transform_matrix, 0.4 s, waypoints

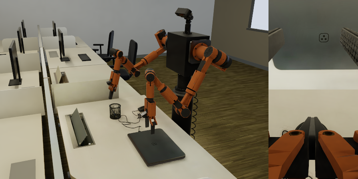R 546 -115 171, 25 3 -97, 14 -99 0, 0. L 450 399 143, -2 -1 -100, -1 -100 1, 73. Camera 989 1615 880, -32 -88 -34, -94 34 0
right matrix: 0.958 0.140 0.249 0.546 0.136 -0.990 0.031 -0.115 0.251 0.004 -0.968 0.171; gripper: 0.000
left matrix: 1.000 -0.012 -0.016 0.450 -0.012 -1.000 -0.009 0.399 -0.016 0.009 -1.000 0.143; gripper: 0.073

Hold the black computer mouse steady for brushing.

right matrix: 0.958 0.078 0.276 0.513 0.075 -0.997 0.023 -0.116 0.277 -0.001 -0.961 0.128; gripper: 0.022
left matrix: 1.000 -0.012 -0.017 0.451 -0.012 -1.000 -0.009 0.397 -0.016 0.009 -1.000 0.142
